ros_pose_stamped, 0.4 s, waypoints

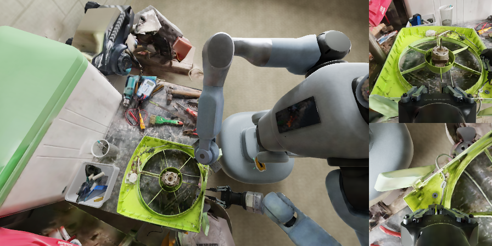R 371 96 50, 0 0 -100, 77 64 0, 5. L 355 272 154, 80 -7 -60, -22 -96 -18, 24. Camera 456 142 928, 0 -27 -96, -100 1 0
right_pose: {position: {x: 0.3707, y: 0.0957, z: 0.0501}, orientation: {x: 0.425, y: 0.905, z: 0.000, w: 0.002}}
right_gripper: {position: 0.0051}
left_pose: {position: {x: 0.3547, y: 0.2717, z: 0.1537}, orientation: {x: -0.883, y: 0.141, z: -0.446, w: 0.033}}
left_gripper: {position: 0.0239}

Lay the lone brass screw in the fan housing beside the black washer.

right_pose: {position: {x: 0.3707, y: 0.0937, z: 0.0301}, orientation: {x: 0.425, y: 0.905, z: -0.002, w: 0.002}}
right_gripper: {position: 0.0156}
left_pose: {position: {x: 0.3555, y: 0.2710, z: 0.1528}, orientation: {x: -0.882, y: 0.142, z: -0.448, w: 0.036}}
